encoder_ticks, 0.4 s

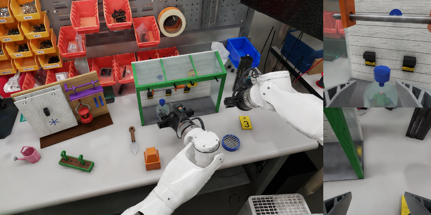R joints 16 -24 -12 -93 124 46 -37, 593 -314 119, 63 4 -78, 5 -100 -1, 59. L joints 54 -108 -44 -73 -29 22 78, 614 -35 109, 91 34 -25, 35 -94 1, 44. Camera -8 10 774, 69 -3 -73, -8 -100 -3
2228,1770,1915,985,3458,2574,1627,59,2664,817,1547,1216,1715,2297,2940,44

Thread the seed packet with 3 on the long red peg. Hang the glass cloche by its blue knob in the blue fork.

2253,1695,1896,1138,3597,2707,1548,60,2653,801,1551,1250,1718,2286,2940,43
